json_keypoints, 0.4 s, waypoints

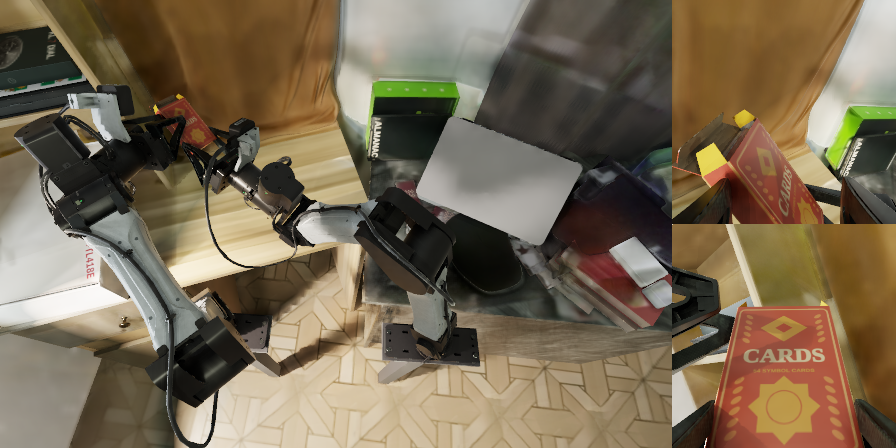R 283 247 305, 51 81 30, 85 -42 -31, 62. L 273 288 362, 93 -30 -22, -24 -93 27, 51. Camera -153 -23 848, 46 2 -89, 6 -100 1
{"right": {"points": [221.6, 150.4, 268.9, 247.4, 264.7, 317.7, 317.7, 229.9, 292.1]}, "left": {"points": [162.0, 324.2, 388.0, 264.7, 254.5, 371.9, 281.9, 320.6, 352.4]}}

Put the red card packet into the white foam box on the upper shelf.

{"right": {"points": [223.7, 152.7, 278.8, 273.2, 254.0, 329.6, 320.4, 224.2, 307.7]}, "left": {"points": [158.4, 331.1, 399.4, 264.2, 264.0, 395.8, 279.2, 328.1, 366.3]}}
